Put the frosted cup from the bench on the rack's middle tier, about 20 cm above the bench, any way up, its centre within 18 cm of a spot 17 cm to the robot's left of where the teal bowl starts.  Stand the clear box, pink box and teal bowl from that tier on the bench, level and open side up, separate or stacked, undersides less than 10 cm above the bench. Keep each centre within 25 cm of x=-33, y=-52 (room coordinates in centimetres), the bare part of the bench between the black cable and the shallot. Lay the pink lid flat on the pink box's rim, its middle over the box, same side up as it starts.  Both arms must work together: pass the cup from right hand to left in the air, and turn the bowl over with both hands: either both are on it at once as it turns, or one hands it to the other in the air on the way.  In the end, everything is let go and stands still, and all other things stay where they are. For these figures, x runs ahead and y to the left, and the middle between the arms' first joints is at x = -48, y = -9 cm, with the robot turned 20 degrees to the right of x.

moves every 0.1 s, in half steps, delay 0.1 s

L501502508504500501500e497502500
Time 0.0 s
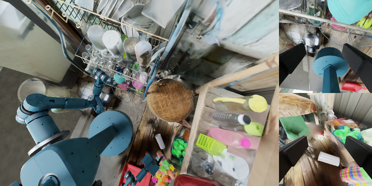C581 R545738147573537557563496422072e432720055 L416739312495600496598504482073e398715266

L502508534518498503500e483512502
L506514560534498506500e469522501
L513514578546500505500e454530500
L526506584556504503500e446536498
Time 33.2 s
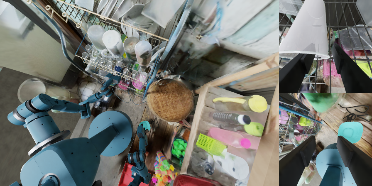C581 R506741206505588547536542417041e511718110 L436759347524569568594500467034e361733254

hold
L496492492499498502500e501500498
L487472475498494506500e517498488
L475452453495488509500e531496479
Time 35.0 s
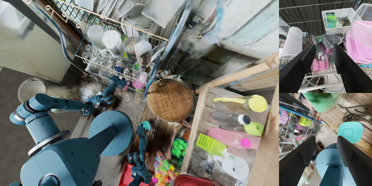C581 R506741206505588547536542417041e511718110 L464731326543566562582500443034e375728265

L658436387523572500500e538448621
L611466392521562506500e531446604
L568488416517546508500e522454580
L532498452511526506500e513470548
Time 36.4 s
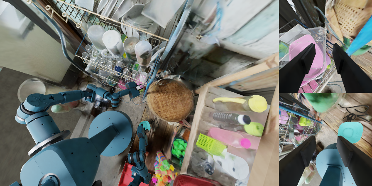C581 R506741206505588547536542417041e511718110 L503732303566565538537516408034e386714294

L502504504
hold
hold
hold
L500500500500500500466
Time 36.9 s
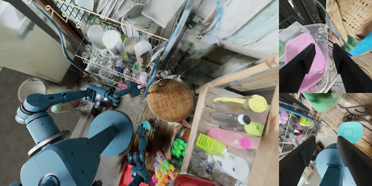C581 R506741206505588547536542417041e511718110 L504734304566566537537515408034e387713294

L500498500500500500466
L500500500500500500478e501508483
L501500498500500500494e501510483
hold
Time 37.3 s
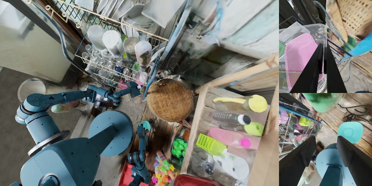C581 R506741206505588547536542417041e511718110 L504734304566566537537515408002e387714293

hold
hold
hold
L498494496e505500496
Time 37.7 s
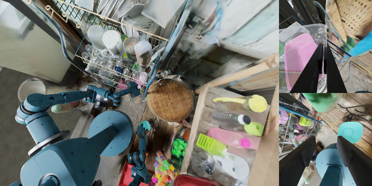C581 R506741206505588547536542417040e511718110 L504734304566566537537515408002e388714292

L493478487499500504499e515492497
L484460472495500509498e531484499
L478442460495502514498e541476499
L468436453495506516498e546470500
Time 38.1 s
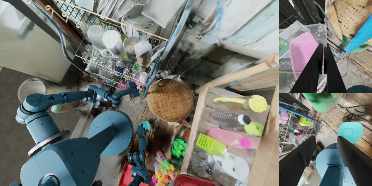C581 R506741206505588547536542417040e511718110 L501729300561570536537515408002e391712292

L465434450496508515498e543470500
L464442455499510514498e540472498
L467454464500510513498e532476497
L479470479500506507498e520484497
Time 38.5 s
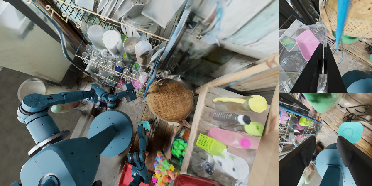C581 R506741206505588547536542417040e511718110 L493717291554578531529517406002e399706292

L495486491e508494499
hold
hold
hold
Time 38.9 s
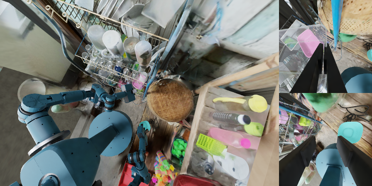C581 R506741206505588547536542417040e511718110 L491714289553579530527518405002e402705291

hold
L498510486499506504498e501504496
L492534445496524515498e501510483
L481558394490546525498e502518468
L466572350487564530498e501524456
L452572324483578532498e503526447
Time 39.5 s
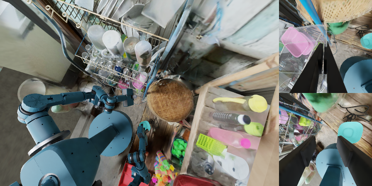C581 R506741206505588547536542417040e511718110 L488723273548587514500516401002e402707287

L436560314480584530498e502526441
L430542319477582523498e501524443
L430524342478574516498e499520449
L439510380481558508498e499516459
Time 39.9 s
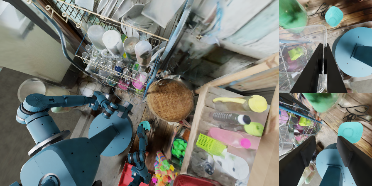C581 R506741206505588547536542417040e511718110 L474734235526594477441497419002e403712276

L462502428488536503498e498510476
L486500472494514501498e500502490
L499500494
L500500500
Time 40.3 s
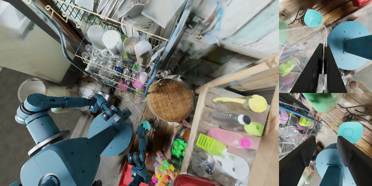C581 R506741206505588547536542417040e510718111 L468735222517592465424490435002e402713271

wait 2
R485498529504492501500e496498515
R452490589515476507500e489496540
R428480626524468511500e483494558
R442480602520476507500e486494547
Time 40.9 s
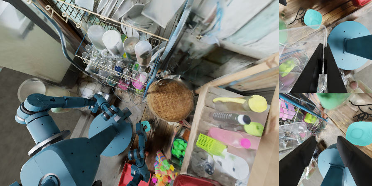C581 R497739221493583556545552428040e509718115 L468735222517592465424490435002e402713271

R474490543509490502500e493496522
R495498509
hold
hold
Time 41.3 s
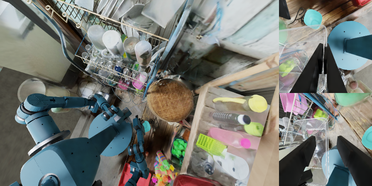C581 R494738227490580558548556432040e507718120 L468735222517592465424490435002e402713271

hold
R491516508500498503500e494504498
R474550523501496506500e482510497
R472558524500498507500e480512497
R484532511e488506499
R496506502
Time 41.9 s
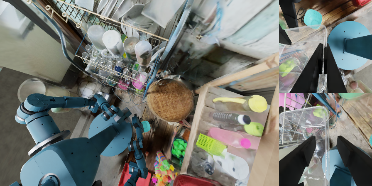C581 R490746230486580558547557433040e505719119 L468735222517592465424490435002e402713271

hold
hold
hold
R500500500500500500460
R500500500500500500460
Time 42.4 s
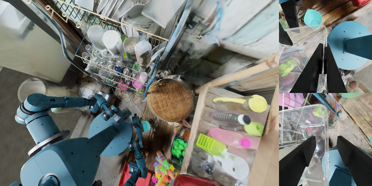C581 R490747231486580558547557433028e505719119 L468735222517592465424490435002e402713271

R502498501500500500472
R500500500500500500487
hold
hold
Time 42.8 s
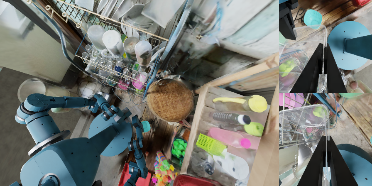C581 R490747231486580558547557433002e505719119 L468735222517592465424490436002e402713271

hold
L500500500500500500532
L500498500500500500532
L500498500500500500522
L500500500500500500507
hold
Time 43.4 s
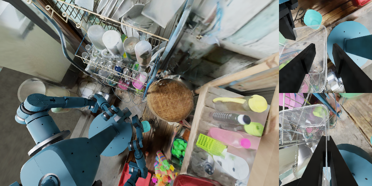C581 R490747231486580558547557433002e505719119 L468735222517592465424490436033e403713271

hold
L508478499497494500500e511488509
L521438496489484501500e532466524
L522430497490484500500e534460528
L512462501496492499500e518478516
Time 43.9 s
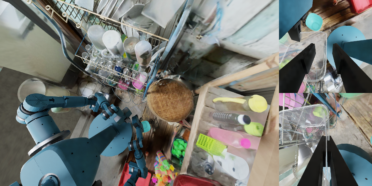C581 R490747231486580558547557433002e505719119 L470726222519590462430485430033e406710274

L502492501
hold
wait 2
R509510492e498504486
R530538465501504496499e493518450
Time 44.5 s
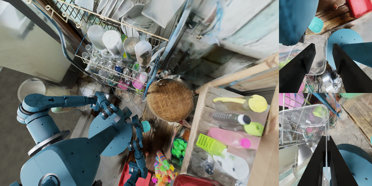C581 R490747231486580558547557433002e505720117 L471724221520590461431485429033e408708275

R556574424501508488499e483530398
R573606379498510483499e472534352
R578620340496508479499e464524321
R572620308492502471499e454506301
